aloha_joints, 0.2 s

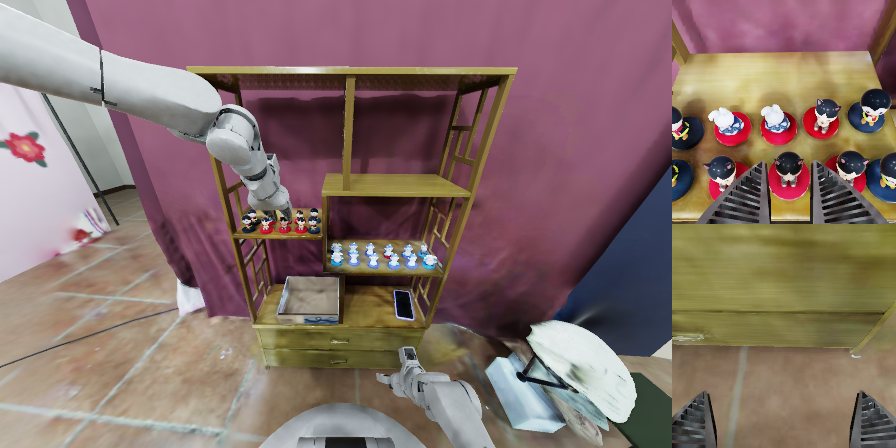R joints -68 0 -1 -102 0 -54 1, 427 -204 -71, 50 4 -86, 3 -100 -4, 119. L joints -101 45 147 -114 -158 21 43, 620 204 506, 62 0 -78, -1 -100 -1, 37. Base. Camera 33 25 784, 89 0 -45, 0 -100 1
[-1.764, 0.790, 2.562, -1.992, -2.759, 0.371, 0.750, 0.31, -1.180, 0.008, -0.020, -1.775, 0.006, -0.941, 0.019, 0.99, 0.000, 0.000, 0.000]

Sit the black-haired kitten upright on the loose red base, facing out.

[-1.770, 0.793, 2.563, -1.999, -2.761, 0.372, 0.753, 0.32, -1.180, 0.008, -0.020, -1.775, 0.006, -0.941, 0.019, 0.99, 0.000, 0.000, 0.000]
